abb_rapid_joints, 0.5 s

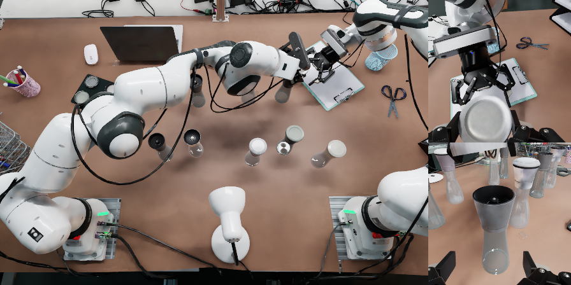R joints -32 50 39 -94 24 103 -129, 548 -328 118, -44 76 -48, 87 50 0, 89. L joints -40 62 -28 -58 29 163 11, 512 -282 233, 32 -69 -65, -94 -28 -17, 65. Camera -44 18 1044, 32 2 -95, -1 -100 -2
T_ROB_R: MoveAbsJ [-31.5,50.2,38.5,-93.8,24.1,103.3,-129.3], vmax, fine, tool0;
T_ROB_R: g_MoveTo 88.8;
T_ROB_L: MoveAbsJ [-39.7,61.9,-27.9,-57.5,28.9,163.1,10.6], vmax, fine, tool0;
T_ROB_L: g_MoveTo 65.0;

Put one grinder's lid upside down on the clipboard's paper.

T_ROB_R: MoveAbsJ [-33.9,55.7,40.3,-84.2,25.8,85.2,-129.0], vmax, fine, tool0;
T_ROB_L: MoveAbsJ [-32.1,63.1,-39.0,-63.8,35.7,171.2,37.6], vmax, fine, tool0;
T_ROB_L: g_MoveTo 25.0;
